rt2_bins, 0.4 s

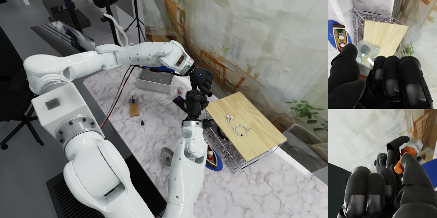R 479 -126 373, 74 40 -54, -28 -55 -79, 14, tips 7 -129 190, 20 -144 183, 11 -119 114, 15 -111 103, 21 -115 96. L 542 -90 330, 13 -3 -99, 59 -80 10, 41, tips -34 129 203, -27 173 203, -11 118 119, -7 114 105, 2 117 92. Camera 42 -428 964, 37 47 -80, 79 -61 0

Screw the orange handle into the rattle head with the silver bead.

0 128 128 127 166 152 101 255 128 128 128 128 128 128 128 128 128 128 128 128 128 128 128 128 127 128 128 128 128 255 128 128 128 128 128 128 128 128 128 128 128 128 128 128 128
